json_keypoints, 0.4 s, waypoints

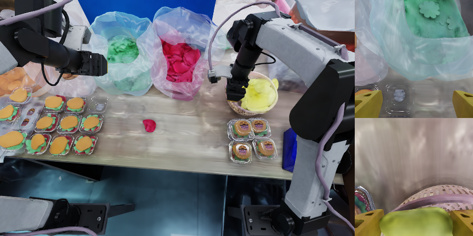R 414 -201 100, -7 4 -100, 99 -14 -7, 61. L 426 274 202, 57 -3 -82, -5 -100 0, 67. Camera 53 -3 569, 46 0 -89, 1 -100 1
{"right": {"points": [422.0, -205.7, 219.3, 374.2, -195.7, 102.5, 453.8, -207.1, 96.8]}, "left": {"points": [357.0, 277.6, 300.5, 423.6, 230.7, 202.3, 428.2, 317.2, 202.3]}}

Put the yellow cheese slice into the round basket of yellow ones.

{"right": {"points": [440.0, -259.5, 218.4, 401.8, -250.6, 98.9, 474.6, -270.5, 98.0]}, "left": {"points": [356.9, 277.6, 300.4, 423.6, 230.4, 202.3, 428.3, 317.5, 202.3]}}
